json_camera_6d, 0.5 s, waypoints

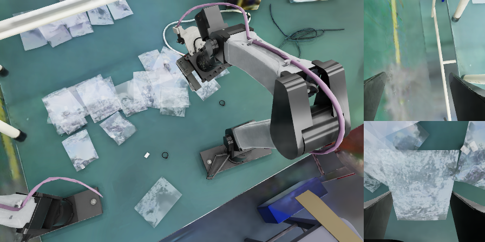R 61 -131 741, -29 7 95, 76 -59 27, 78. L -672 -22 419, -30 -52 80, 94 -30 16, 87. Camera 709, 1 -38 -92
{"right": {"position": [0.061, -0.131, 0.741], "rotation": [-0.581, -0.805, -0.122, 0.760, -0.590, 0.273], "gripper": 0.078}, "left": {"position": [-0.672, -0.022, 0.419], "rotation": [-0.159, -0.798, -0.581, 0.941, -0.300, 0.156], "gripper": 0.087}}

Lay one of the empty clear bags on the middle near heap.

{"right": {"position": [-0.107, -0.127, 0.733], "rotation": [-0.579, -0.799, -0.165, 0.755, -0.601, 0.260], "gripper": 0.072}, "left": {"position": [-0.672, -0.022, 0.419], "rotation": [-0.158, -0.798, -0.581, 0.941, -0.300, 0.156], "gripper": 0.087}}
